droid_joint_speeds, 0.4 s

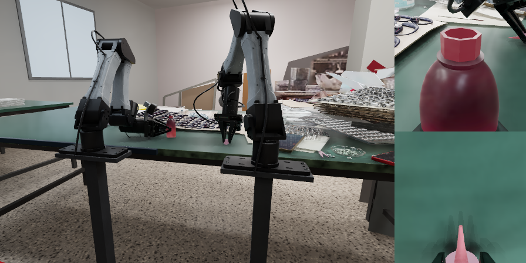R joints 21 113 69 -65 -9 27, 237 -127 19, -36 4 -93, -13 -99 1, 19. L joints 8 127 25 70 82 30, 287 118 38, 24 -97 -7, -97 -25 3, 30. Camera -548 -216 227, 94 24 -22, 25 -97 0

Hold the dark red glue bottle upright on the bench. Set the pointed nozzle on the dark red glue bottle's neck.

[0.01, -0.09, 0.01, -0.03, 0.03, -0.05, 0.94, 0.00, 0.00, 0.00, -0.01, 0.00, 0.00, 0.77]
